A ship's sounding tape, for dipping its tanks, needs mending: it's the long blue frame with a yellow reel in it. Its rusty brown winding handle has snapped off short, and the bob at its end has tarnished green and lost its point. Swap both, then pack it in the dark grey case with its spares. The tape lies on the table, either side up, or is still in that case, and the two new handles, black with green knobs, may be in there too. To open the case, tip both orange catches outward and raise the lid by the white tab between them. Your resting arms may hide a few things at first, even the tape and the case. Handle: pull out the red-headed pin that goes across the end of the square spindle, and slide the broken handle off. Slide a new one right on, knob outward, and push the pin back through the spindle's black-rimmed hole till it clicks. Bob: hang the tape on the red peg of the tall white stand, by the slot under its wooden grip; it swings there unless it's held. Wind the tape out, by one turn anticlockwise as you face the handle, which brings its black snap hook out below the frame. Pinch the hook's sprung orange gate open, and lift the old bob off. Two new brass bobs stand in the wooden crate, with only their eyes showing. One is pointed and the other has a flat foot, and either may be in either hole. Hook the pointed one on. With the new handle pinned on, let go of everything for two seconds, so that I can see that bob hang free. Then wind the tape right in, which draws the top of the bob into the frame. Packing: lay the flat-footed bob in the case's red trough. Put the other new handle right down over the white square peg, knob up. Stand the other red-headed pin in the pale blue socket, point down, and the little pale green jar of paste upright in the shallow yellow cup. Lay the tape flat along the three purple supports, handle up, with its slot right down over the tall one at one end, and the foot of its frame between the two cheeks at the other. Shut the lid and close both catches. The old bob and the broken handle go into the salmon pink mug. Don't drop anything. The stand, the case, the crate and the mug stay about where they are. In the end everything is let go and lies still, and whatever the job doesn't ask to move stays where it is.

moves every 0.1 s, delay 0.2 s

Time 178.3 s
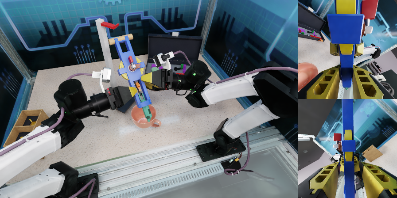C549 R497597358405474481468574559046 L495602351589500546531427439022

R518498501
R520495500502499503500
R525494500503500503500
R529492499504499504500
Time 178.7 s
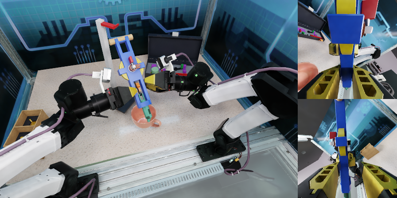C549 R501601360404477482471576558046 L495602351589500546532427439022

R528488501508502502500 L500501509505496505490
R522485503512505500500 L499503518510492509490
R516482504516509498500 L499503527514488513490
R510486509518513494500 L499500532516486514490
